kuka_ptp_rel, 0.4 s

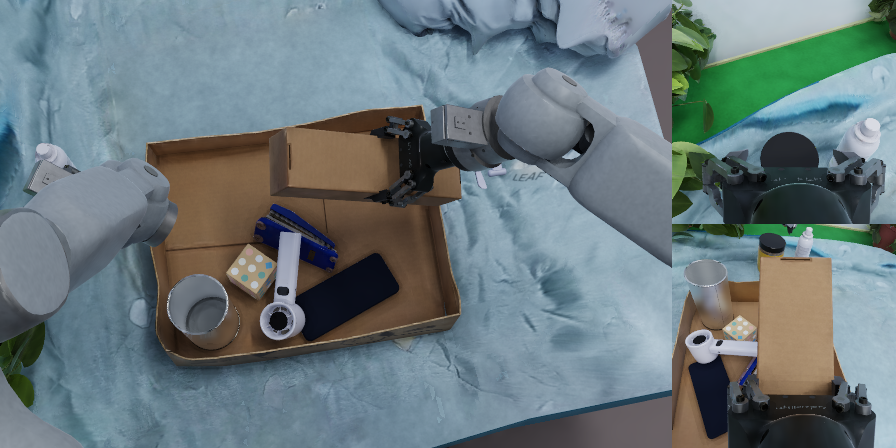R joints -2 37 -39 98 30 -34 -50, 526 -97 223, 26 59 -76, 97 -18 18, 72. L joints 129 80 -39 -91 147 -30 -36, 579 366 157, 34 57 -75, 86 -51 0, 101. Camera 99 35 1261, 33 -7 -94, -21 -98 0

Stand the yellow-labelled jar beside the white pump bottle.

R: PTP_REL {A1 17.14, A2 20.38, A3 -25.88, A4 -21.94, A5 5.29, A6 -7.49, A7 -0.75}
R: GRIP(66.0)
L: PTP_REL {A1 -0.11, A2 -0.13, A3 -0.04, A4 0.00, A5 0.16, A6 0.12, A7 -0.07}
L: GRIP(101.8)
